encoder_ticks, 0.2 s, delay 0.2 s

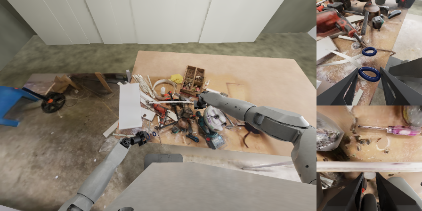R joints -49 -39 90 58 -118 -43 -33, 570 -305 58, -1 1 -100, -11 -99 0, 31. L joints -22 32 -20 -90 -5 -2 38, 310 153 56, 31 -70 -64, -92 -40 -1, 54. Torso joints -30. Base. Camera 163 58 949, 44 1 -90, 0 -100 -1
1492,1606,3071,2706,704,1558,1674,31,1799,2411,1816,1029,1989,2026,2476,54,-30,0,0,2048

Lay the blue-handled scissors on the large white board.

1476,1589,3056,2761,661,1556,1608,16,1785,2423,1826,993,1996,2045,2479,37,-30,0,0,2048
